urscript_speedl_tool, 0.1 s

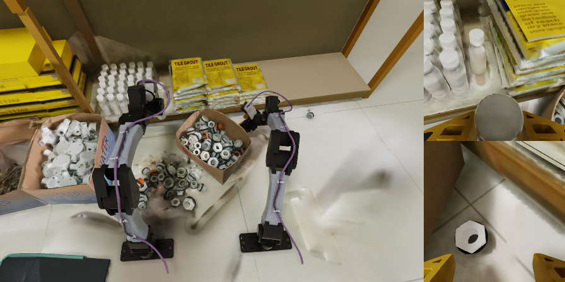R 155 896 723, -67 61 42, 54 0 84, 57. L -238 701 673, 11 50 86, 99 -9 -8, 26. Camera 968, 0 83 56, 100 0 0

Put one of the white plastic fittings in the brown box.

speedl(in_tool([0.000, 0.000, 0.000, 0.00, 0.00, 0.00]), a=5) # right
rq_move(96) # right
speedl(in_tool([-0.026, 0.019, 0.168, -0.05, -0.05, 0.03]), a=5) # left
rq_move(255) # left
